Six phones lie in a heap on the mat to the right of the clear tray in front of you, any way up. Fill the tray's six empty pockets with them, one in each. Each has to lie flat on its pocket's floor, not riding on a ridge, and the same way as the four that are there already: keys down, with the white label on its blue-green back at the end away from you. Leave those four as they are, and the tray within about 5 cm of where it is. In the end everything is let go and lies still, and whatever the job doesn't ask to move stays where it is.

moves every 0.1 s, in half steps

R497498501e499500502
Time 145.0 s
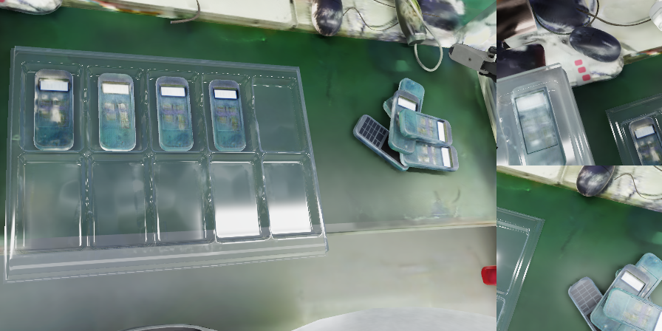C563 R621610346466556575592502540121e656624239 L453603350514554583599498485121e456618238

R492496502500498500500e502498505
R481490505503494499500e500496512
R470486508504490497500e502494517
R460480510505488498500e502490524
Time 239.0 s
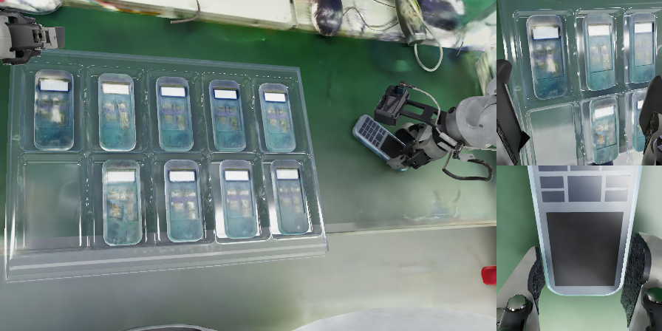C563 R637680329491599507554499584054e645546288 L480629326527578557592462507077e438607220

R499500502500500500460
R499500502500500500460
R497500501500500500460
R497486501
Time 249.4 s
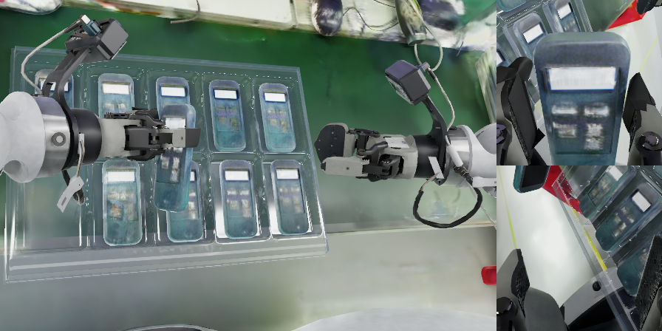C563 R570634305407537503529568568075e678566258 L525635305582548532556421475055e437606215

R551504536516504475500 L444538489489492535490
R549504535516504475500 L444538489489490535490
R549504535515504474500 L446540490488492534490e487480499
R548502534515504477500 L449542489488492534490e492486507
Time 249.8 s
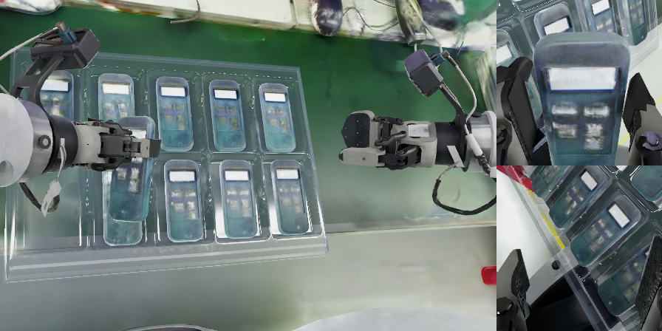C563 R580636311416553509542553573075e681566253 L513644303565570531576436486055e433601215

R548500536515504477500 L449542492488492534490
R549502535515504477500 L451542489488492534490
R547502535516504475500 L453544490488492534490
R547504535516504475500 L456544489486492533490
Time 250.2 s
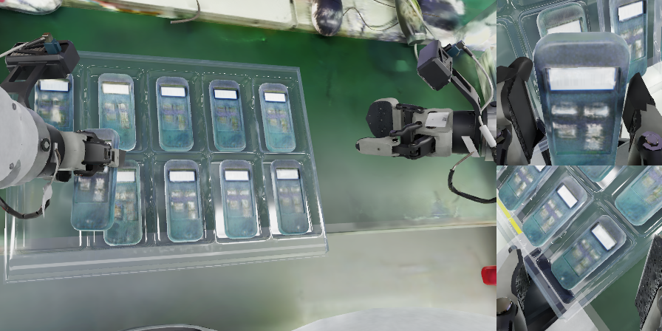C563 R590638318428567517552536577075e682566249 L502653301543586527590456497055e432598218

R547502535515502477500 L459542491486492533490
R548504534514504476500 L462542495488492534490
R549504535514504476500 L466542495488492534490
R528500520510502487500 L483526497494496519490
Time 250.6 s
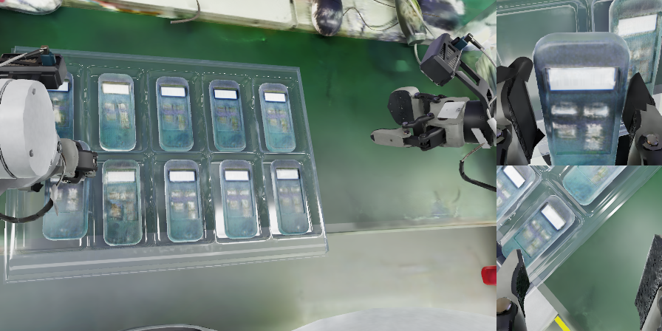C563 R599639324440576525558520579075e683566248 L495661299521596521597478506055e433598224

R526500519509502489500 L489520499494498515490
R532502520509502484500 L483524497491494520490
R529502521509502484500 L485526498493496521490
R517498514505502491500 L493514501496498511490
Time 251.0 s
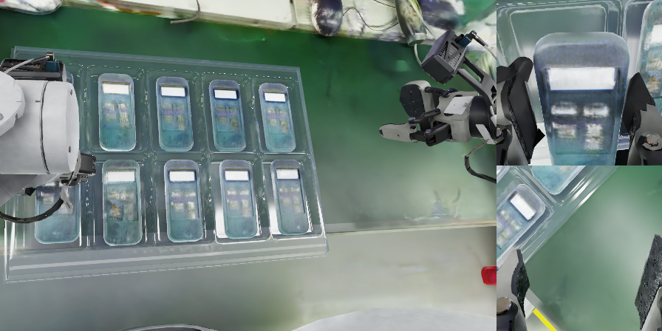C563 R605640327447580529560510580075e683566247 L492665298508598516599490510055e434599229

R515500511504502493500 L496512500498498508490
R516500512507502492500 L496514500498498508490
R515500511505502491500 L498516499496500507490
R514500508504502493500 L497514501496498507490e501490519
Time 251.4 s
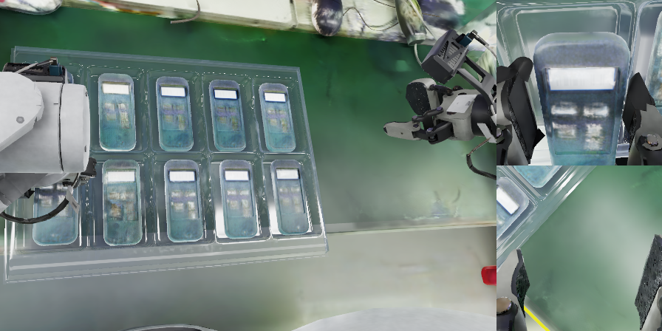C563 R608640329452582532561504579075e683566247 L491668298503599514599495512055e435599232

R513500510504500493500 L497512501499498506490e499488518
R511500509503500495500 L496510500499500506490
R511500509503502495500 L494512499499498506490
R509498508505502496500 L496510500
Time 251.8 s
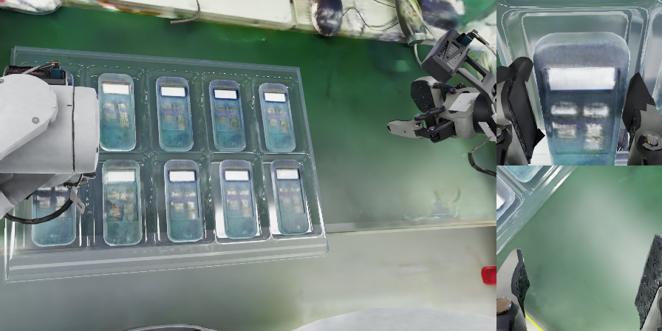C563 R610641330456583534561500579075e683566247 L490670298499599513599499513055e435598234

R504498505 L500504500
Le501496507
hold
hold
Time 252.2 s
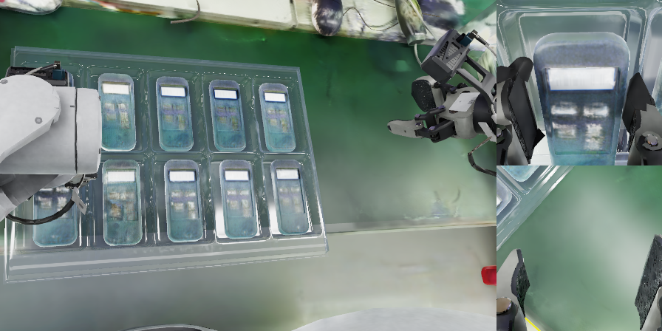C563 R610640331456583535561499579075e683566247 L490670298499599513599499513055e435598235

hold
hold
L498516499499500502490
L498532499
L501534498
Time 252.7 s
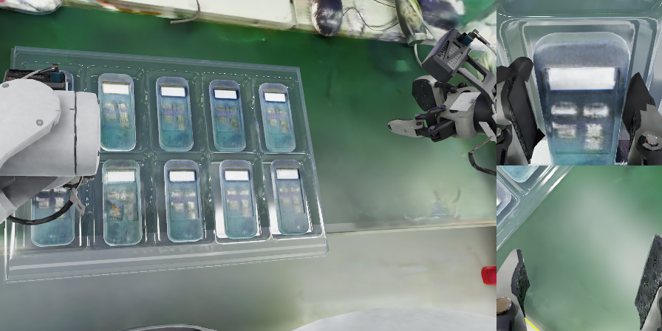C563 R610640331456583535562499579075e683566247 L489674299498599513599500513055e436599235

L502530497
L504522497
L504516497
L504508497500502500514
